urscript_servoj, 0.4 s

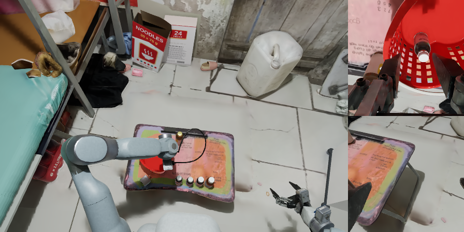R joints -133 50 110 121 53 -33 -51, 303 -457 289, 76 31 -57, 37 -93 -1, 101. L joints 116 68 -71 -111 -6 -1 49, 452 93 164, 25 3 -97, -20 98 -2, 37. Camera 57 42 1304, 49 2 -87, 8 -100 2
servoj([-2.3286, 0.8740, 1.9192, 2.1119, 0.9175, -0.5773, -0.8930]) # right
rq_move(0) # right
servoj([2.0318, 1.1893, -1.2343, -1.9341, -0.1122, -0.0107, 0.8541]) # left
rq_move(161) # left

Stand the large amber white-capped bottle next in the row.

servoj([2.0209, 1.1711, -1.1986, -1.9422, -0.0443, 0.0017, 0.8296]) # left
rq_move(162) # left
